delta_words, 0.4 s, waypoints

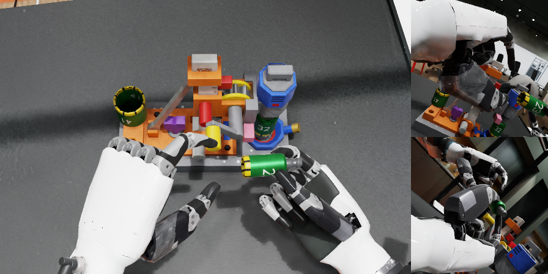R 75 574 212, -69 -68 26, -12 45 88, 22, tips 10 84 183, 0 122 182, -11 82 116, -28 85 117, -46 87 119. L 6 554 202, 76 36 54, 7 78 -62, 43, tips 6 -71 186, -4 -132 182, -16 -83 118, -33 -83 117, -51 -87 118. Camera 769, 0 92 39, 100 0 0

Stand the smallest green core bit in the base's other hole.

R left 5 down 1 near 3 ccw 1 close 22t500500500i500500500 L right 23 up 1 near 15 tipaway 6 cw 3 tipleft 2 close 3
